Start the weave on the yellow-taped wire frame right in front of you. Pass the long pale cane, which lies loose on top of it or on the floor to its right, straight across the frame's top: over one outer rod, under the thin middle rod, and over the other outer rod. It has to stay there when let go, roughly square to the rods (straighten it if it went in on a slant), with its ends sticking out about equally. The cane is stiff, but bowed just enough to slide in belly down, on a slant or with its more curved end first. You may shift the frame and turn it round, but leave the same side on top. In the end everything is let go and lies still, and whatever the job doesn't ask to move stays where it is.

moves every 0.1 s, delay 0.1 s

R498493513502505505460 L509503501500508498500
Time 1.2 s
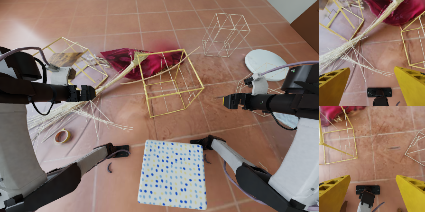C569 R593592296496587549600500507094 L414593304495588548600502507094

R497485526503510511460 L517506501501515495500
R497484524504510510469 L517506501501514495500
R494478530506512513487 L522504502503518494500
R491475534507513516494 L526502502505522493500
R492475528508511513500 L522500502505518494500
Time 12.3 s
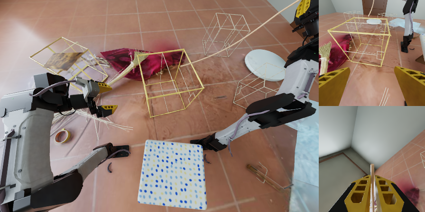C569 R635532373460466585543575550005 L453591299582541539543498410094

R502494494
R503494494
R503494494
R503494494
R503494495
R503494494
R503494494
R503494494
R503494494
R503494494
R503494495
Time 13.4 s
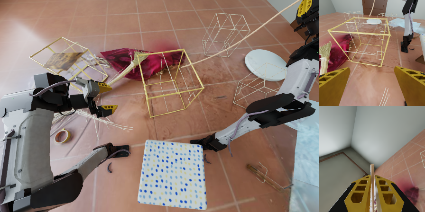C569 R635531373459467585544575550005 L453591299582541539543498410094

R501496497
R500498499
hold
hold
R493509503500499500495
R485518506501497500495
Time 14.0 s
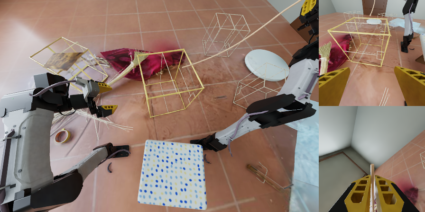C569 R635530371459466585545574551005 L453591299582541539543498410094

R479526510500496500495
R471522509500495501495
R464512506502494500495
R464506504503494500495
R466502505503494501495
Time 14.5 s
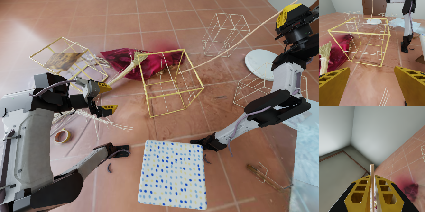C569 R630544378455468583540576551005 L453591299582541539543498410094

R468503508502494502495
R470506513501493503495
R474513519499493505495
R477520524497493507495
R478522526497493507495
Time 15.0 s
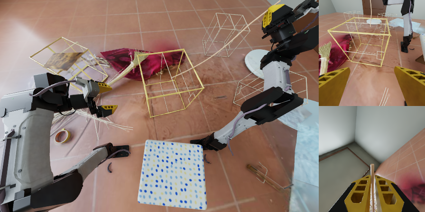C569 R618547383447466577533576556005 L453591299582541539543498410094

R475515523499493507495
R473509520500493506495
R473507519500493505495
R473508520500493505495
R473510520500493505495
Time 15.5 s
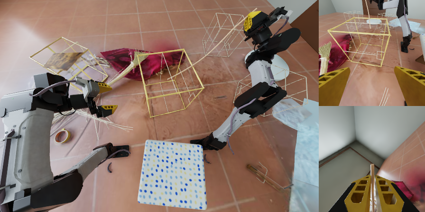C569 R609556392441465573521580556005 L453591299582541539543498410094

R472512520500492505495
R472512519499492505495
R471512517498493506495
R470513512498493506495
R468514509498493506495
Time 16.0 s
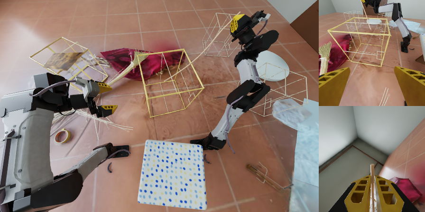C569 R598563400435464567511583555005 L453591299582541539543498410094

R469516505497494507495
R470521504495495507495
R472527504492495508495
R472524500493496508495
R479511497497497505495
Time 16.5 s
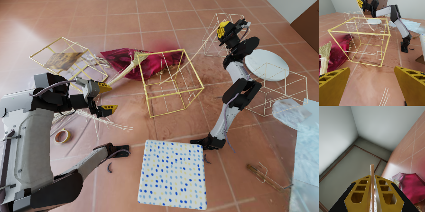C569 R587572403432463563499587550005 L453591299582541539543498410094

R479506495498498504495
R479501492501498502495
R479504492499498503495
R481498491
R481500492500498501495
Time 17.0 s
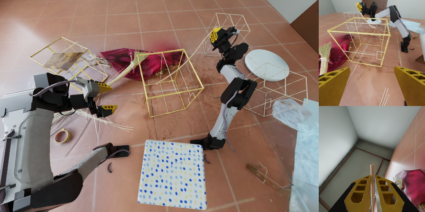C569 R582578403433462564491589545005 L453591299582541539543498410094

R480502493
R480504493499497501495
R479504493499497501495
R479506494498496501495
R480507494498496501495
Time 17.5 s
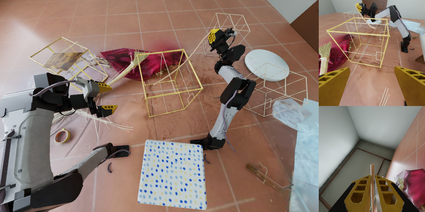C569 R580579403434460563489589545005 L453591299582541539543498410094

R480509494497496501495
R482508494497497500495
R485506495498497500495
R485505495498497499495
R485504495498497499495
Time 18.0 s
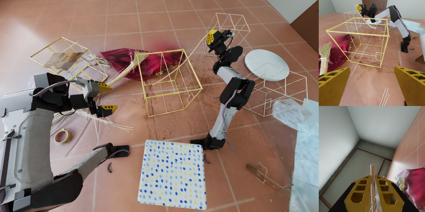C569 R578581402434460563488589544005 L453591299582541539543498410094

R486504495498497499495
R486504495498497499495
R487504495499497499495
R487504495499497499495
R487504495498497499495
R487504495499497499495
R487504495499497499495
R487504495499497499495
R487504495499497499495
R487504495499497499495
R489503496
R491502497
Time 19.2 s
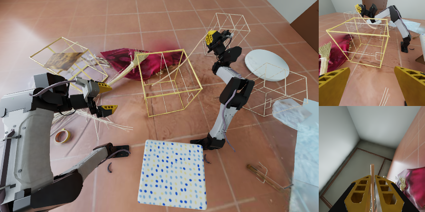C569 R576581402434460563487589543005 L453591299582541539543498410094

R495501497
R499499497
R501498497
R501497497
R500497497
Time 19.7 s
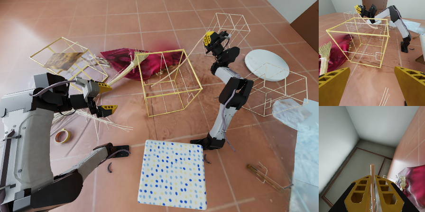C569 R574582402433460562486590542005 L453591299582541539543498410094

R500497497
R501497497
R500496497
R500496497
R500496497
R500496497
R498498494501500499495
R495499490500501499495
R493500488
R492498488501501500495
R492497488502502500495
R494496488503503500495
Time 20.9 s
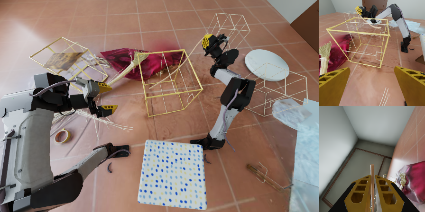C569 R572585398432463563485591538005 L453591299582541539543498410094

R494497487503504501495
R495498486502504501495
R495500482501506501495
R495501479501507502495
R500499475502510502495
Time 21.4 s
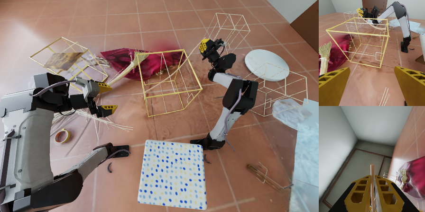C569 R568587391434463565484592535005 L453591299582541539543498410094

R506497475502512501495
R514494475503515500495
R518492476504517500495
R520492477504518499495
R521492477504519499495
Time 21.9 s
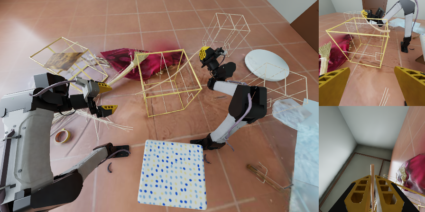C569 R567589379441465573486593534005 L453591299582541539543498410094

R521491477505520499495
R521492477505521500495
R518493477504521500495
R515494476503520501495
R511495476502520501495
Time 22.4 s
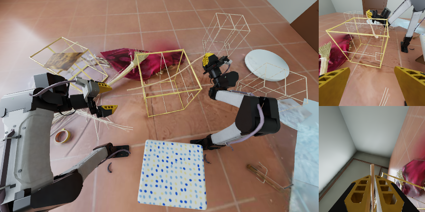C569 R571590366455465582493593536005 L453591299582541539543498410094

R510496476502520501495
R511495486502516501495
R511496489502516501495
R510499490501516501495
R507499488501515501495
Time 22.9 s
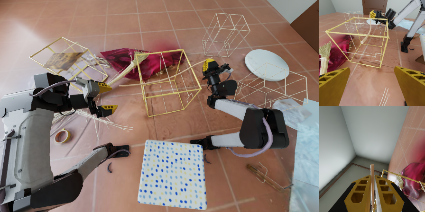C569 R570590357468465588497593537005 L453591299582541539543498410094

R509497493501513500495
R510498496501512501495
R509499496500511501495
R507499495500511501495
R507498495501510500495
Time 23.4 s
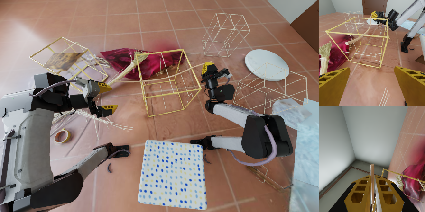C569 R569590352475464590499593536005 L453591299582541539543498410094

R507498496501510500495
R507499496500510500495
R507499496500509500495
R508498499500508500495
R509498502500507500495
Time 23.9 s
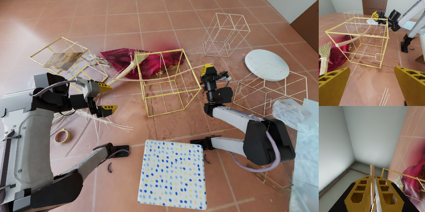C569 R568590349480464591501593537005 L453591299582541539543498410094

R509498503500506500495
R508498503501506500495
R508498503501505500495
R508498503500505500495
R507498503500505500495
R507498502501505500495
R507498502501505500495
R507498503500505500495
R507498503500505500495
R507498502501505500495
R507498502501505500495
R507498503501505500526
R507498503501505500526
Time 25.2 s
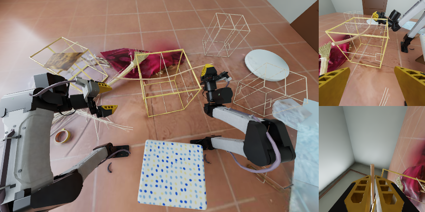C569 R569591349482465592501593536009 L453591299582541539543498410094

R507498503501505500517
R507498503500505500500
R507498503500505500500
R506498502501504500500
R506499498501503500512
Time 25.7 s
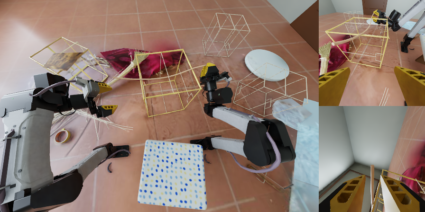C569 R569591349483465592502593536030 L453591299582541539543498410094

R506502494500503501512
R510505484501503501523
R515504476502503501518
R519503475502503501526
R521502480502502501518
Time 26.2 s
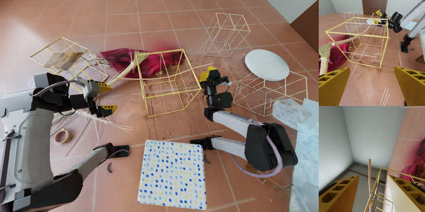C569 R571594343484466593503594535062 L453591299582541539543498410094

R519501484502501501509
R512500491
R510499493501499502518
R511498494501499502518
R512497494501500502509
